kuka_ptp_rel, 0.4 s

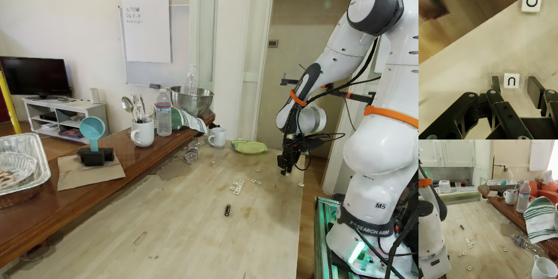R joints -40 1 -14 -159 2 160 -23, 221 -310 19, 0 1 -100, 55 84 0, 39. Camera 224 637 525, 34 -86 -39, -92 -39 4

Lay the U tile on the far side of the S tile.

PTP_REL {A1 0.01, A2 0.05, A3 0.01, A4 -0.02, A5 0.02, A6 0.04, A7 0.00}
GRIP(38.5)
